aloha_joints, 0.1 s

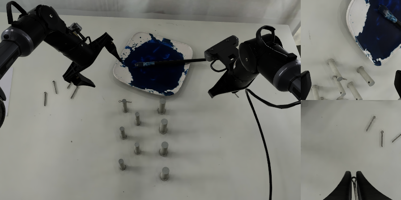R joints 7 101 -75 -9 56 -11, 382 -227 132, 26 -8 -96, 49 -85 20, 5. L joints -9 118 -93 -35 65 -32, 421 128 140, 8 -49 -87, 54 -71 45, 99. Camera 4 0 716, 49 -1 -87, 2 -100 2
[-0.158, 2.056, -1.625, -0.603, 1.135, -0.557, 1.00, 0.127, 1.757, -1.314, -0.154, 0.977, -0.198, 0.05]

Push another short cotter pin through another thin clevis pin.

[-0.158, 2.056, -1.625, -0.603, 1.135, -0.557, 1.00, 0.260, 1.689, -1.324, -0.218, 1.005, -0.172, 0.01]
